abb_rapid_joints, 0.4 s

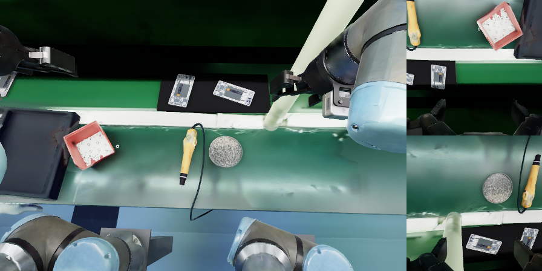R joints 71 -120 116 -97 -79 -16, 370 -195 358, 23 12 -97, 1 99 13, 88. L joints 72 -126 113 -103 -82 -15, 371 322 444, 46 0 -89, 0 100 1, 87. Camera 77 2 783, 41 2 -91, 3 -100 -1
T_ROB_R: MoveAbsJ [70.7,-119.5,115.5,-96.8,-79.3,-16.0], vmax, fine, tool0;
T_ROB_R: g_MoveTo 87.6;
T_ROB_L: MoveAbsJ [72.5,-126.4,112.6,-102.8,-82.2,-14.7], vmax, fine, tool0;
T_ROB_L: g_MoveTo 87.4;

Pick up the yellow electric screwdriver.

T_ROB_R: MoveAbsJ [94.5,-112.1,119.4,-98.3,-88.1,5.7], vmax, fine, tool0;
